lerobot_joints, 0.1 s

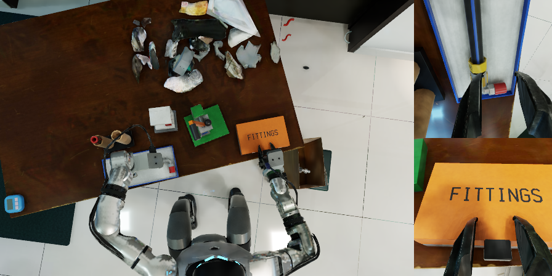R joints -7 -49 18 -2 49 11 -8, 337 -207 50, 89 13 -43, 14 -99 0, 35. L joints -81 68 -90 20 -20 23 -75, 277 253 87, -15 2 -99, -98 -14 15, 30. Camera 261 5 1189, 10 -1 -99, -5 -100 0
{"right_j1.pos": -6.9, "right_j2.pos": -49.0, "right_j3.pos": 18.1, "right_j4.pos": -2.3, "right_j5.pos": 49.1, "right_j6.pos": 10.7, "right_j7.pos": -8.4, "right_grip.pos": 46, "left_j1.pos": -81.4, "left_j2.pos": 67.6, "left_j3.pos": -90.3, "left_j4.pos": 19.7, "left_j5.pos": -19.7, "left_j6.pos": 22.8, "left_j7.pos": -74.5, "left_grip.pos": 39}

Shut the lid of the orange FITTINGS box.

{"right_j1.pos": -6.1, "right_j2.pos": -49.0, "right_j3.pos": 18.4, "right_j4.pos": -1.5, "right_j5.pos": 48.6, "right_j6.pos": 10.0, "right_j7.pos": -7.8, "right_grip.pos": 45, "left_j1.pos": -81.4, "left_j2.pos": 67.6, "left_j3.pos": -90.3, "left_j4.pos": 19.7, "left_j5.pos": -19.7, "left_j6.pos": 22.8, "left_j7.pos": -74.5, "left_grip.pos": 40}
